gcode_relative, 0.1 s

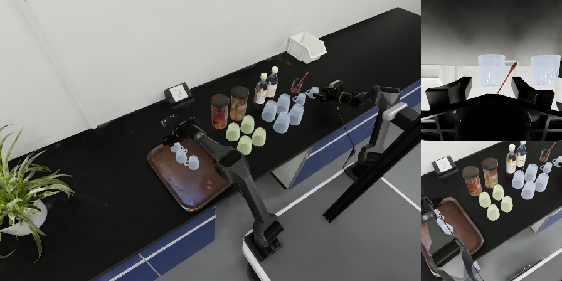R 482 -542 52, 93 7 -36, -7 100 0, 69. L 591 378 99, 56 8 -83, -14 99 0, 61. Camera -121 618 1002, 53 -33 -78, -53 -85 0

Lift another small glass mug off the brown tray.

T1 G91 G1 X0.4 Y0.3 Z-0.1 A0.0 B0.0 C0.0 S70.4
T2 G91 G1 X0.0 Y0.0 Z0.0 A0.0 B0.0 C0.0 S60.2
